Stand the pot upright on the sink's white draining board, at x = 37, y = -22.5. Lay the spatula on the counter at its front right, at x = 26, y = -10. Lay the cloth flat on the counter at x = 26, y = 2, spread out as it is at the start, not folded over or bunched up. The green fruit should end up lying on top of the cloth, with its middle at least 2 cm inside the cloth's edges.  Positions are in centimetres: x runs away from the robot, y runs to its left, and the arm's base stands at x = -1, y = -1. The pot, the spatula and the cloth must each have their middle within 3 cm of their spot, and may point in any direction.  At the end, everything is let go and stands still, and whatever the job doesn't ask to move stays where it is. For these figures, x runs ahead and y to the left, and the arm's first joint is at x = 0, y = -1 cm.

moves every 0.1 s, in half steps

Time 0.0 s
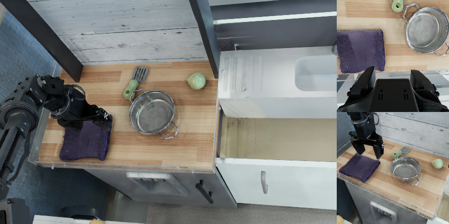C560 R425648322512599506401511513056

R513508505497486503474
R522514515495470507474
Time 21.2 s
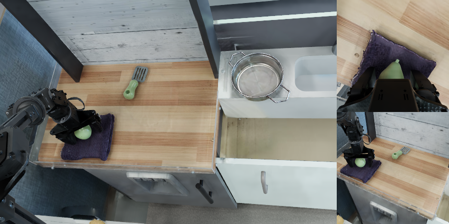C560 R411670328499600503406500467056

R566500499
R568500500
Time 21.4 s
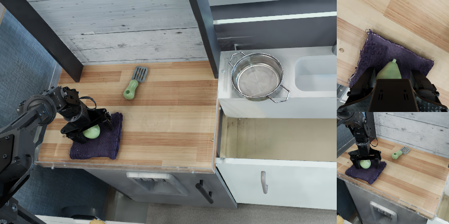C560 R417670328500600502406501466056

R564500501
R541502498
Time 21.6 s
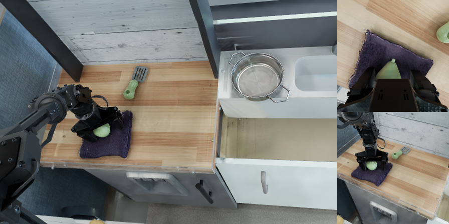C560 R422670328500600502406501467056

R535500498
R534500500
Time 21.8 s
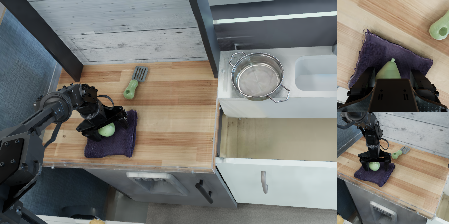C560 R425670328500600502406501467056

R535500498
R530500499
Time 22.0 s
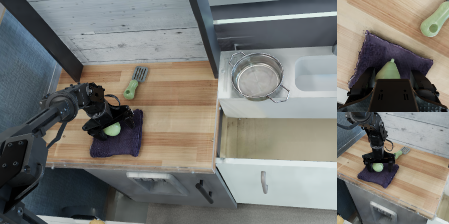C560 R428670328500600502405501467056

R524500498
R520500499
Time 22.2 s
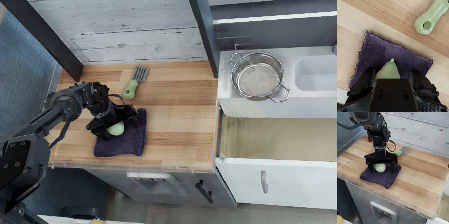C560 R430670328500600502405501468056

R520500499
R520500499
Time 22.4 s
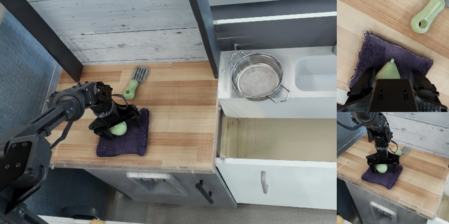C560 R431670328500600502405501468056

R520500499
R516500497
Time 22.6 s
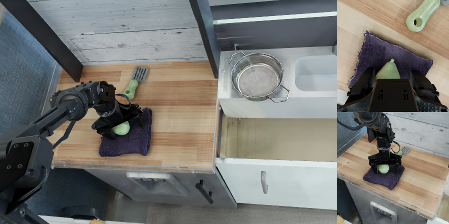C560 R433670328500600502405501468056

R510500497
R505500498
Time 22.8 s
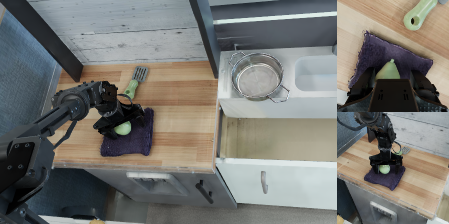C560 R433670328500600502405501468056

hold
hold
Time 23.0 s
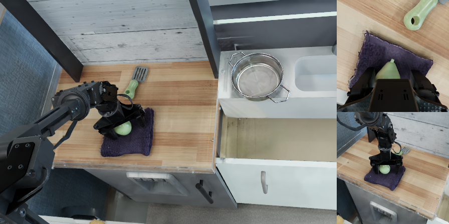C560 R433670328500600502405500467056

hold
hold
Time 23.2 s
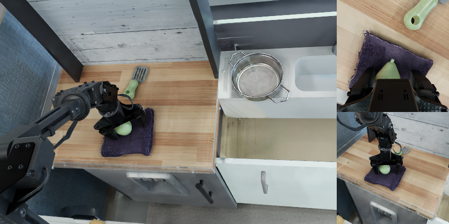C560 R434670328500600502406500467056

hold
hold
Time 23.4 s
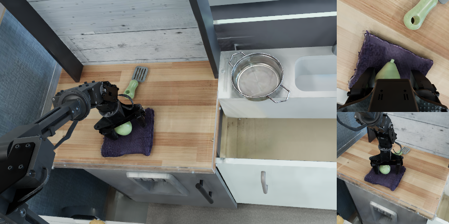C560 R434670328500600502406500467056

R500476500
R500448500
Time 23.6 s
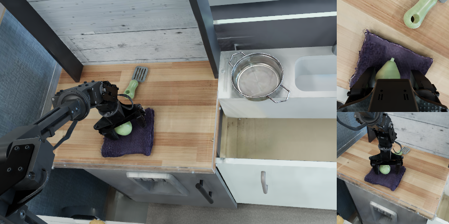C560 R434668327499600501406500467056

R501436509500504500494
R501438520503506499494
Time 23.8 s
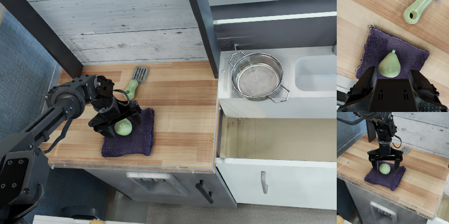C560 R434663327499600499406499467052

R501458537503520499489
R499478547503532499492
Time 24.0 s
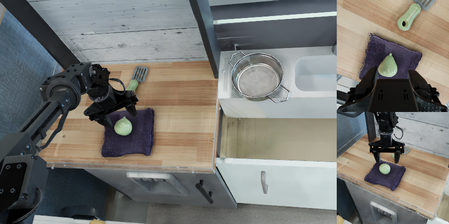C560 R434659331499600502403499474045

R501490549503536499495
R500500545498534499500
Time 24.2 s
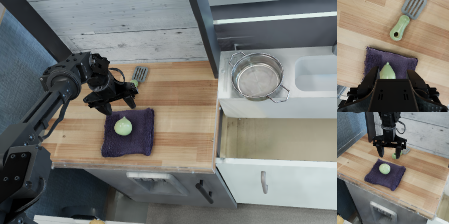C560 R434658336499600503401499486043

R499500547498536499500
R499500547498536499500
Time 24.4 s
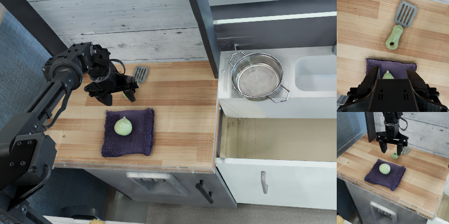C560 R434658340499600502400499499042

R499502547498536499500
R500506545499534497500
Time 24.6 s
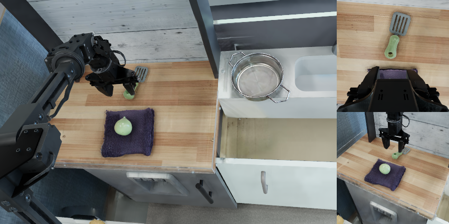C560 R434658345500600503401499511042

R500504528499520497500
R498508523498518499500
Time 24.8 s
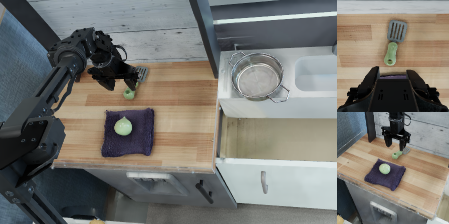C560 R434659347500600503402500518042

R497508525498524499500
R497510525498520499500
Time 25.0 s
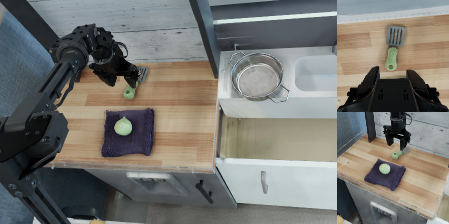C560 R434660350500600502403499525042

R496506516498514499500
R497510507498514499500
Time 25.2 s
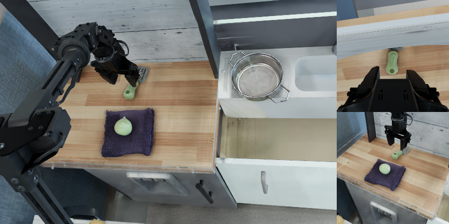C560 R434661351500600502404500529042

R499512504498516499500
R497514503501516498500
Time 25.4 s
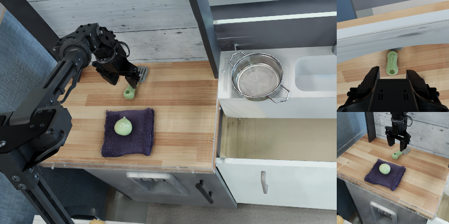C560 R434662351500600501406500533042

R497514503501516498500
R499514504501514498500
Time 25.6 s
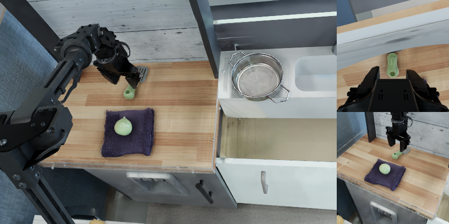C560 R435663351500600502407500538042

R499510504501510498500
R497506503500506500500
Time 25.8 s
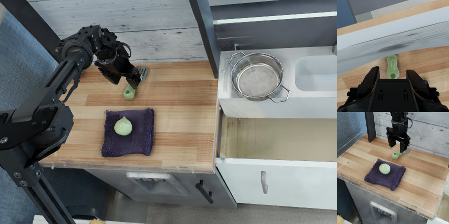C560 R435664351500600502408500539042

hold
hold
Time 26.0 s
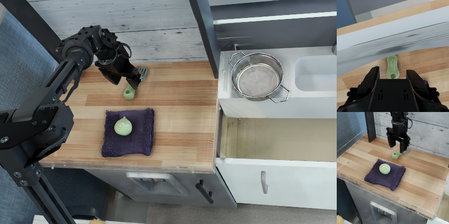C560 R435664351500600502408500540042

hold
hold
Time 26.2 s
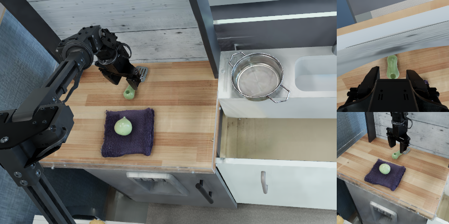C560 R435664351500600501408500540042

hold
hold
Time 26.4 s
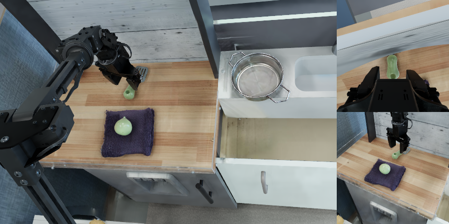C560 R435664351500600501409500541042

hold
hold
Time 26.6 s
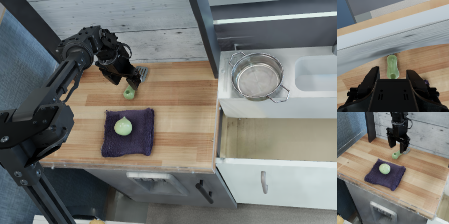C560 R435664351500600501409500541042

R499518497500498500500
R500538496500496500500
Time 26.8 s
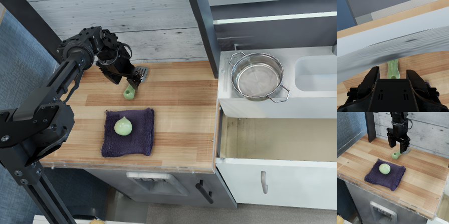C560 R435666352501600503409499541042

R498542493
R500534496
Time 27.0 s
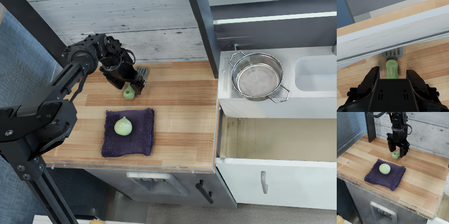C560 R435670351501600502409500541042

R499518497498496499494
R499506497498496499494
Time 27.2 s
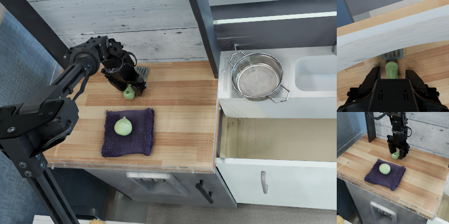C560 R435671351501600502409500541039

R498502499500498500487
R498500499500498500487
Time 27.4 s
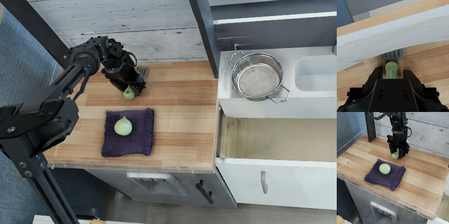C560 R435671351501600502409500541030

R498500499500496500487
R498500499500496500487
